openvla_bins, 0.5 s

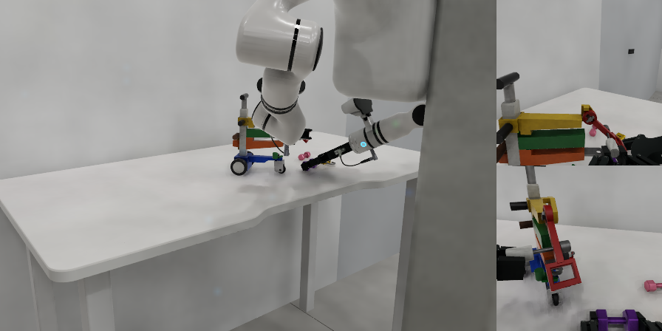R 173 -5 1206, -70 35 62, 60 -20 78, 50. L 116 -73 1096, 21 3 98, 98 5 -21, 13. Camera 318, 0 -97 -26

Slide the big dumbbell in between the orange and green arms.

128 119 126 128 128 128 32 135 121 125 113 143 68 0
